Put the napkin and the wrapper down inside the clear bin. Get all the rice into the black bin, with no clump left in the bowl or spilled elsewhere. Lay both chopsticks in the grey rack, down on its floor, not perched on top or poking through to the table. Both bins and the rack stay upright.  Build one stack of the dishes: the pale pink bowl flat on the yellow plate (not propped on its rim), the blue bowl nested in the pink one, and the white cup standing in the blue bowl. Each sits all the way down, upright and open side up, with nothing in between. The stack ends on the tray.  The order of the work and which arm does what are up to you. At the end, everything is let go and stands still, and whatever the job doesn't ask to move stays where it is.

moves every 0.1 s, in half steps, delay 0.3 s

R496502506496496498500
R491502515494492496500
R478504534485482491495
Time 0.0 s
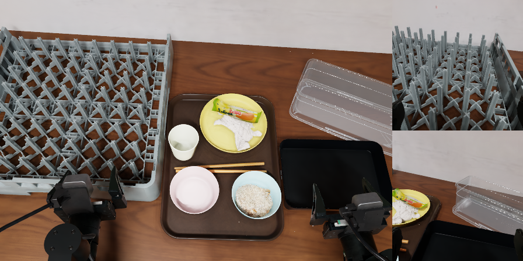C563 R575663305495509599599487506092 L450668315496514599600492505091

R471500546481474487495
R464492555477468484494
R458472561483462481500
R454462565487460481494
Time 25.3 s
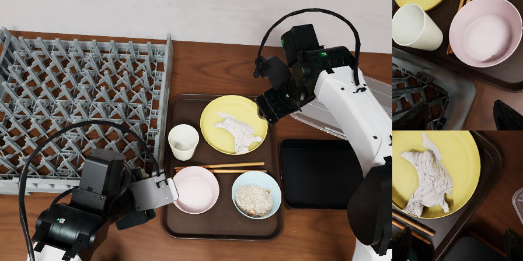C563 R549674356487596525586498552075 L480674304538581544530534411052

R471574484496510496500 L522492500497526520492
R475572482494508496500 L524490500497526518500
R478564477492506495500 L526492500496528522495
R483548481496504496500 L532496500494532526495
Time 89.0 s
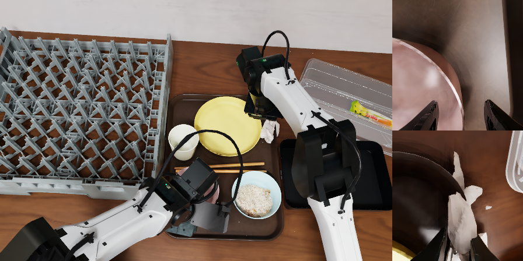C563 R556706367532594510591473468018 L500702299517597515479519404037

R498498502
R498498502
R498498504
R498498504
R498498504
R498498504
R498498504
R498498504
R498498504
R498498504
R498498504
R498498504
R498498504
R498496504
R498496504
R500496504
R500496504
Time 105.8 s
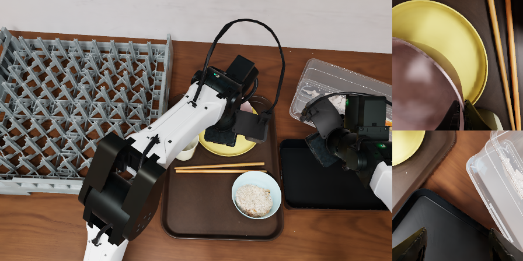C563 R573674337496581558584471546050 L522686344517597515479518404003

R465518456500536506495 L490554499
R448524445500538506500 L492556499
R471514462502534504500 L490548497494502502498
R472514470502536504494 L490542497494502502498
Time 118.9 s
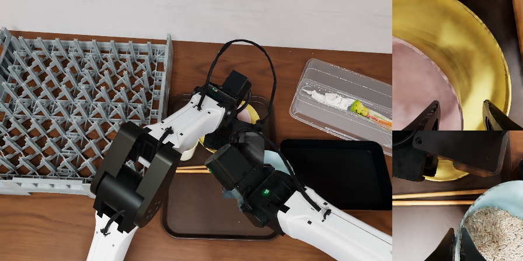C563 R533678319507581558600496493005 L522702347518597514478518404034

R548470531512504523496
R551470537514504529496
R544472529512502523496
R546472529510502525496
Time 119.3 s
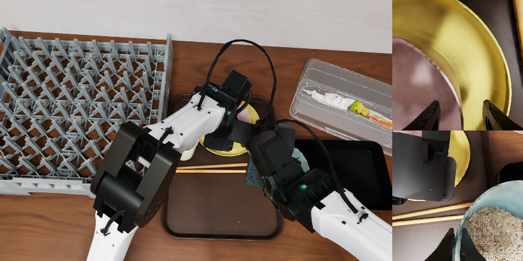C563 R542677324500580561598511486005 L522702347518597514478518404034

R549470537512504533496
R540470531512502527496
R538472525512502529496
R536470526514502535496
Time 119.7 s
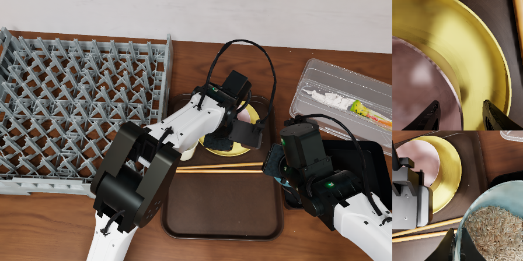C563 R551676329492576564594527480005 L522702347518597514478518404034

R544472525515506541496
R539476517513506545496
R526480506511504549496
R520482501510502551496
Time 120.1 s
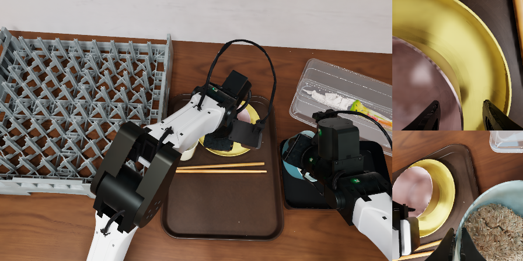C563 R561675334484571569586544475005 L522702347518597514478518404034

R516482497509502549496 L502484502
R514480497509502549496 L502468502
R510480495507500544496 L504442504
R508484495505498538496 L504422506
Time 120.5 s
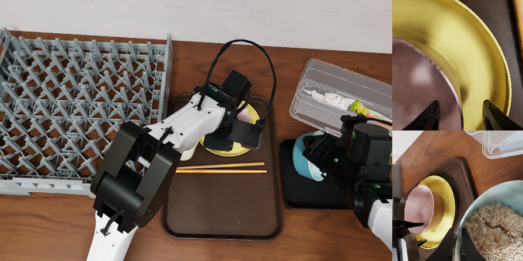C563 R569676335473562574571564472005 L522702346517597514478518404034

R504486498504498532496 L507408510
R506488500504498530496 L503398510508498495500
R510492499502498528496 L498394506508496495500
R512494499502498528496 L492396503508494495500
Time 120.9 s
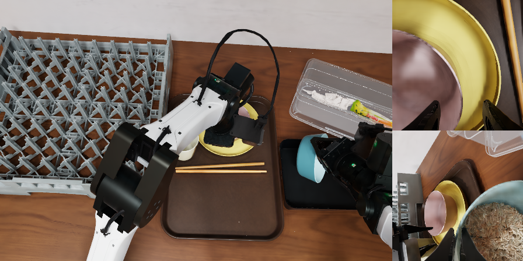C563 R572675334464553577555579471005 L522695346515598511477514404034

R510494499504496526496 L467422492510484493500
R510494497502496526496 L443448482511476491500
R510494497502496526496 L420472467508468493500
R506492500501496518496 L438490474502474498500
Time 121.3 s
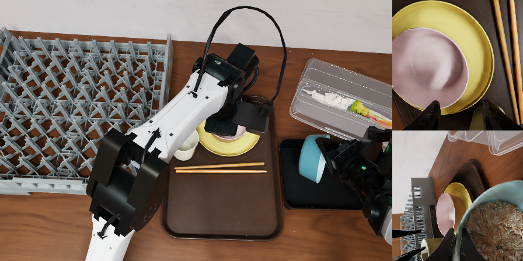C563 R574675334459547578544585472005 L522682346515598512477515404034

R504492500501496518496 L438500472502472498500
R508492499503496518496 L434506468502470498500
R514492499503498520496 L415504460502466498500
R508494497501496516496 L438496474504472496500
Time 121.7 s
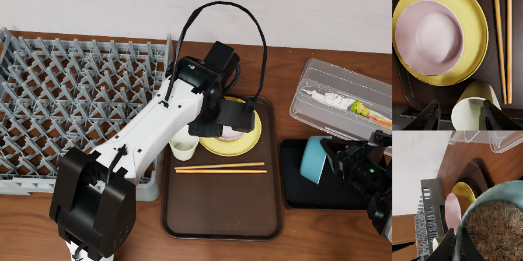C563 R577675334454541579533590472005 L512673342518596520489522403034

R506494498501496516496 L438498474504472496500
R508492499503496518496 L434504468504470496500
R514494499503496520496 L417508460502466496500
R508496497501496516496 L440504472502474496500
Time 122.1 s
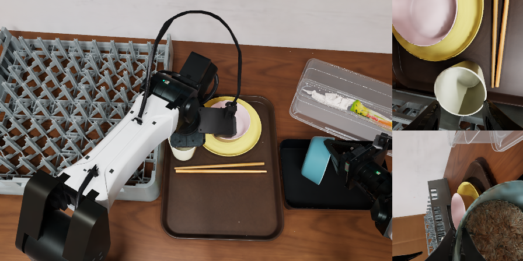C563 R579675333452537579525593472005 L502672337516596525502525403034

R508496497501496518496 L440502472504474496500
R510492497501496520496 L434508466502472496500
R514496497502496522496 L419508457502466496500
R508496497499496516496 L442506472504474498500
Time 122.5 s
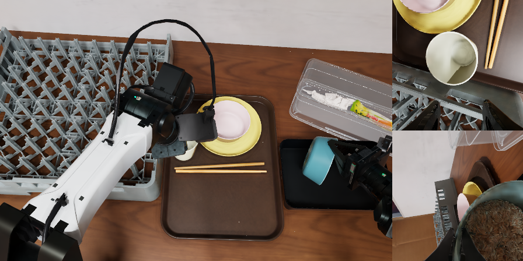C563 R581676333450533580517595472005 L492671333515595529514527405034

R508496495499494518496 L442508472504474498500
R510494497501494520496 L434512466502472496500
R514496497502496522496 L423512461502468496500
R508500495499496518496 L444508470502474496500
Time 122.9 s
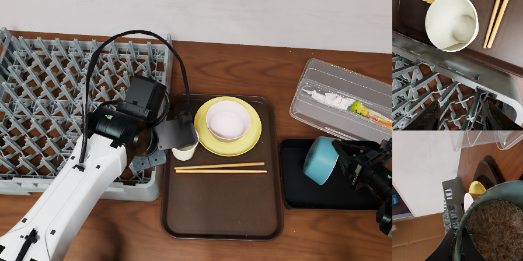C563 R583675332447527580508596473005 L481669328512593534528530409034

R508500495497494518496 L454512473500478496500
R510498497499494516496 L458518473496480498500
R512496497501496516496 L458520473496482498500
R510496499501496514496 L464518474496484498500
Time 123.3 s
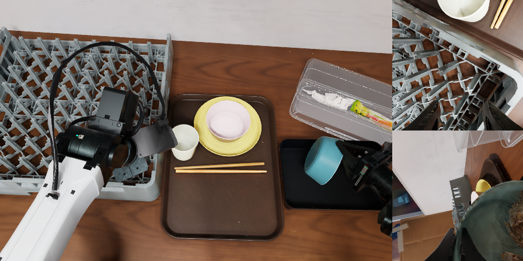C563 R585675332445521580500597474005 L471668324509592539540532414034

R508502497497496514496 L470520474496486498500
R506504498497498512496 L476520476496490496500
R506502498498498506496 L485522479494492496500
R506502500498498506496 L487522481494492496500
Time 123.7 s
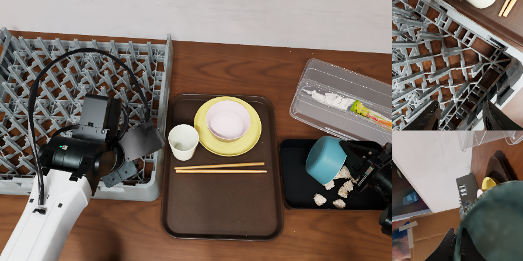C563 R587675332442516580493597475005 L465667322507591541547534418034

R508502499500498506496 L489522481494494496500
R510502499501498508496 L485522479494492496500
R508504499499498508496 L487520479494492496500
R506504500496498506496 L493522480494494496500
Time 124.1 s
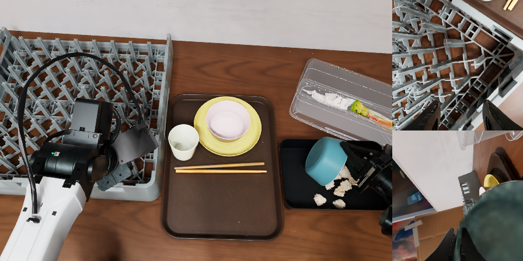C563 R587675331441514580490596475005 L462667320505590542550534421034

R504502500 L497522484492496497500
R506502502 L499524486492498497500
R506500502 L499522486492498497500
R506500502 L499522488494498496500
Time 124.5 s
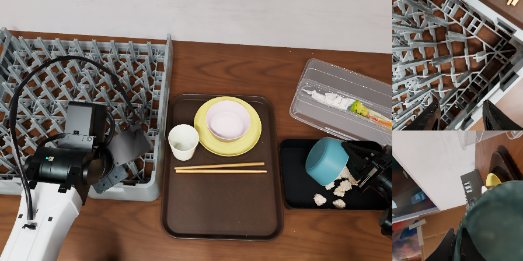C563 R588675331441513579487596475005 L460667319504590543552535422034

R506500502 L501522488494498496500
R506500502 L501522488494498496500
R506500502 L501522488494498496500
R504500504 L501522488494498496500
R504500504 L501522488494498496500
R504498504 L501522488494498496500
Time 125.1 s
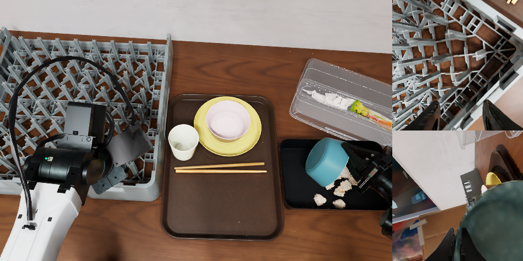C563 R588675331440513579486595474005 L460667319504590543553534422034

R504498504 L501516492496498496500
R504498506 L502508496
R502496506 L502504500
R502496506
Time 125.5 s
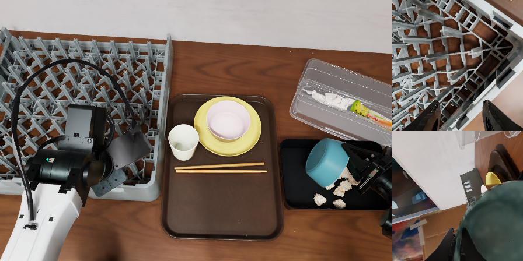C563 R588676331440513579486595473005 L460669318504591541553533422034

R504496506
R504496506
R502496506
R504496506
R504496506
R502496506
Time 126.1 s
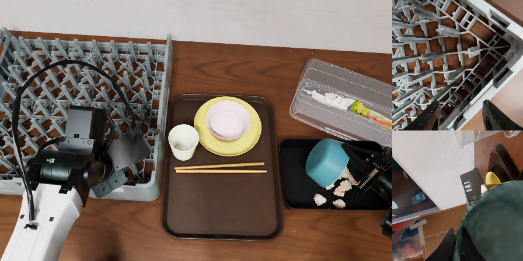C563 R588676331440513579485595473005 L460670317505592540553532421034

R502496506
R504496506
R504496506
R502496506
R498494506503500492496
R493492509503500486496
R483478511506500470496
R473458518513500451496
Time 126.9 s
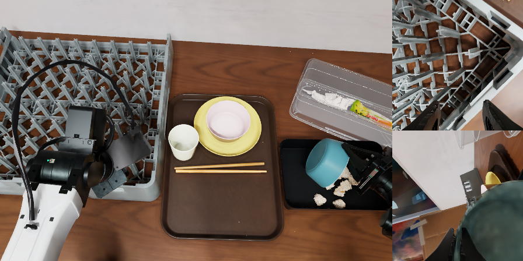C563 R588676331440513579485595473005 L460670317505591540554531422034

R470442528522498434496
R476438536527498426496
R478446536525498426496
R478450536525498428496
